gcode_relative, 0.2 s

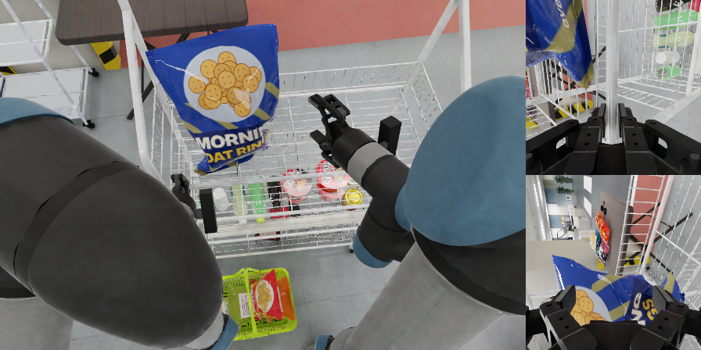R 536 -167 1071, 88 34 -34, -32 -10 -94, 85. L 495 140 888, 71 -1 -71, -71 2 -71, 13. Camera 152 1 1651, 42 -7 -91, -15 -99 1

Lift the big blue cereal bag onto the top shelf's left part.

T2 G91 G1 X1.2 Y1.3 Z-8.1 A0.6 B0.1 C-0.3 S0.0
